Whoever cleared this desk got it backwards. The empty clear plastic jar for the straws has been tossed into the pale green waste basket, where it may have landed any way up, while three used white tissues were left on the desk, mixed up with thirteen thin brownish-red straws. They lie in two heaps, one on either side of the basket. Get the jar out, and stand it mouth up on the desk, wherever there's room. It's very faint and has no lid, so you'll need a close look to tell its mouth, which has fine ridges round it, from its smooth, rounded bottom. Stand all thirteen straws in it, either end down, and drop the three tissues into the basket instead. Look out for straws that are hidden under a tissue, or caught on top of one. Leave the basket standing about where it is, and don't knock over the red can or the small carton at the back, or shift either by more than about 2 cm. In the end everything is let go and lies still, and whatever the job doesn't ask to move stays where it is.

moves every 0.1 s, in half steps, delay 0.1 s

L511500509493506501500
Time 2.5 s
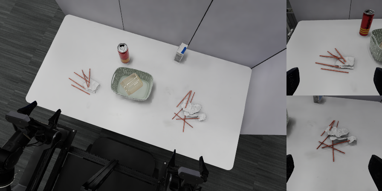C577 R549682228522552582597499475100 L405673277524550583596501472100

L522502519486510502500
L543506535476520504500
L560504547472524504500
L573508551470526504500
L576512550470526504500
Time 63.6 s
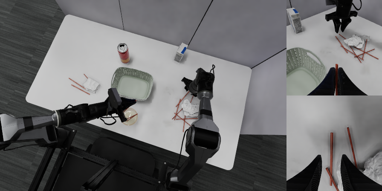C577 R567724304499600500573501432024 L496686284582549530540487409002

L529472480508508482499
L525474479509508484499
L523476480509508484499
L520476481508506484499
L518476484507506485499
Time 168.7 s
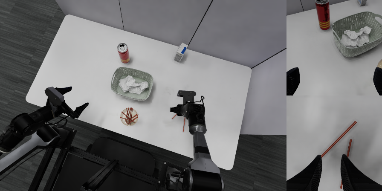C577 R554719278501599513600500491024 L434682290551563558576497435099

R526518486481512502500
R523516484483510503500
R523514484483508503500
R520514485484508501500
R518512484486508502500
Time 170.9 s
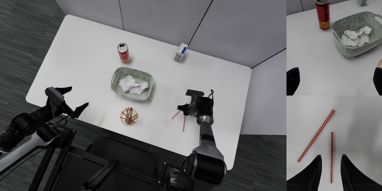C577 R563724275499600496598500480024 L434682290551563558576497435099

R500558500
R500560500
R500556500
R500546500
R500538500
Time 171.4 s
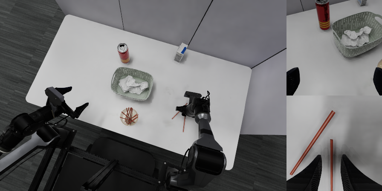C577 R562734275498600495598501478024 L434682290551563558576497435099

R501528498
R501520498
R501512498501502498491
R501510498501502498491
R498510499503500499488
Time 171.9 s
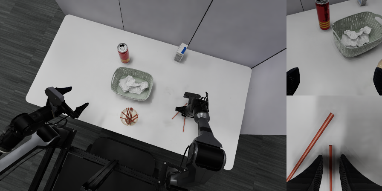C577 R563737275499600495597500478018 L434682290551563558576497435099

R496510498502500501493
R495512497502500501495
R495512496
R494510495500500500494
R494512495
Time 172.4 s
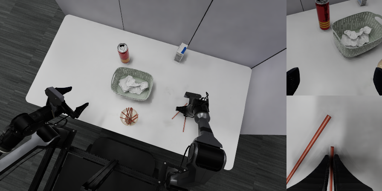C577 R563737276499600497597500477003 L434682290551563558576497435099

R494510495
R496510494
R495500496
R495488496
R484466501503496499499
R474444508507494499499
R459428516515490496499
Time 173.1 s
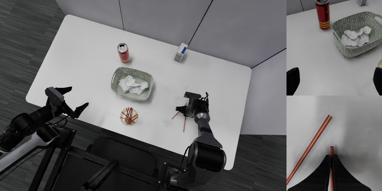C577 R563736276500600498597500478002 L434682290551563558576497435099

R450422523520488496499
R440426525524486496499
R437430522526486497499
R434432518526486497499
R436430519528486497499
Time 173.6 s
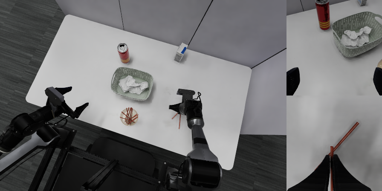C577 R552723280501599510599500486002 L434682290551563558576497435099

R436428519529484498499
R435428516531484499499
R435428512530484501499
R434428509531484503499
R433428507531484503499
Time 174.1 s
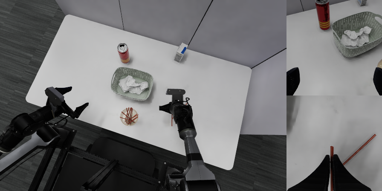C577 R539711283499596527600502497002 L434682290551563558576497435099

R429428505532484506499
R428430504533484509499
R428432504533484509499
R425436505534484511499
R421436508535484514499
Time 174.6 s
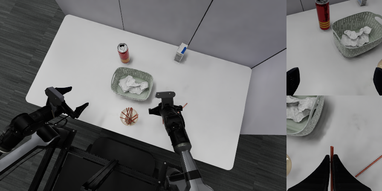C577 R524700283491589545599506509002 L434682290551563558576497435099

R419438509536484517499
R418440511537484519499
R415444512536484521499
R415446513537482524499
R412446514538484527499
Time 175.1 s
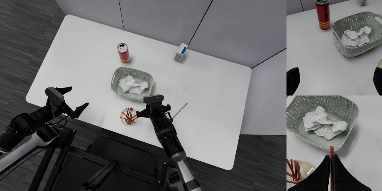C577 R508691284476576560597514521002 L434682290551563558576497435099

R415450516537484526499
R438458511528490522499
R447466511524492520499
R449474510520492518499
R449478510520492518499
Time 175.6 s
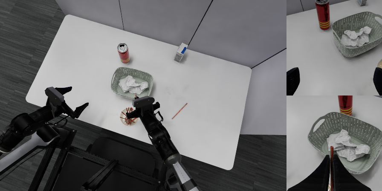C577 R494685287461559570592521533002 L434682290551563558576497435099

R461480508515494516499
R466480506513496515499
R472480504511496514499
R472482503513496510499
R474482503513496510499
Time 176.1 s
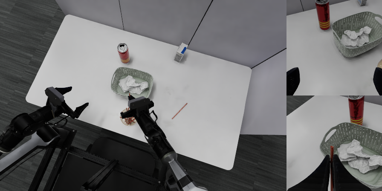C577 R488684288455551573589527537002 L434682290551563558576497435099

R477484503512496508499
R479484503512496508499
R478482501512496508499
R482484501510496507499
R489486499506498505499
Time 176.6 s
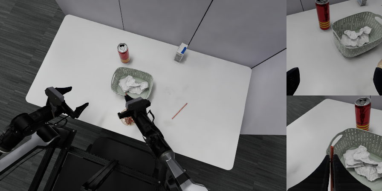C577 R484683288450544575587529540002 L434682290551563558576497435099

R494488499505498504499
R494490499
R494488499
R496488500
R496490500
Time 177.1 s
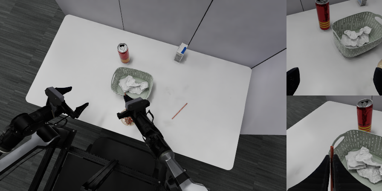C577 R483682288449542575586530541002 L434682290551563558576497435099

R496492500
R497492501
R498494499
R500496500
R500496500
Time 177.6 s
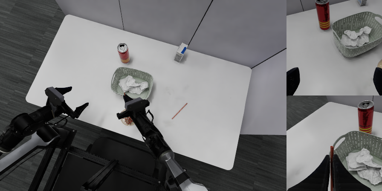C577 R483682288449541575586530542002 L434682290551563558576497435099

R500496500
R500496500
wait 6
R498510499
R495524496
R492552488501498498499
R491580481499496497499
R495596473497494497499
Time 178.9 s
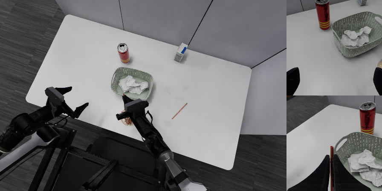C577 R482683287448539576585531543002 L434682290551563558576497435099

R497596468497494497499
R499588464497494497499
R499582460499494497499
R502570463499494497499
R504560467
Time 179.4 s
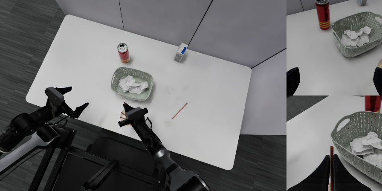C577 R481698281445539574584530546002 L434682290551563558576497435099

R505544474
R505536480
R506528487497498497523
R506522492496498494523
R507520494495500496516
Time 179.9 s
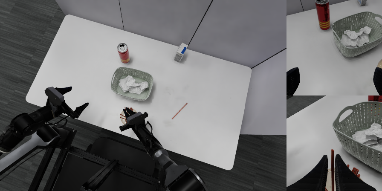C577 R481704277443538573582531548015 L434682290551563558576497435099

R505520494495498496500
R509506489495498496500
R512492484495498496500
R534478485488506492500
R553470489483512490500
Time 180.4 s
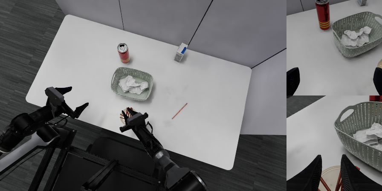C577 R482702276443539572582530549024 L434682290551563558576497435099

R573494505469520486500
R580518522463526485500
R585532530458530485500
R584538528458530485500
R586536524458530485500
